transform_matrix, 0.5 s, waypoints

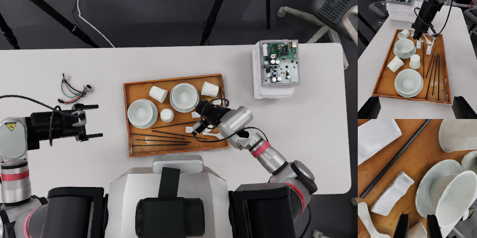R 285 -127 68, 31 41 -86, 52 68 51, 20. L 226 262 300, 10 -81 -57, -98 -17 7, 88. Camera 187 -27 1106, 5 0 -100, -2 -100 0
right matrix: -0.797 0.519 0.308 0.285 0.604 0.684 0.409 -0.127 0.002 0.512 -0.859 0.068; gripper: 0.020
left matrix: 0.151 -0.984 0.099 0.226 -0.557 -0.168 -0.814 0.262 0.817 0.067 -0.573 0.300; gripper: 0.088

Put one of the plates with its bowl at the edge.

right matrix: -0.798 0.513 0.318 0.301 0.603 0.682 0.413 -0.104 -0.005 0.521 -0.853 0.025
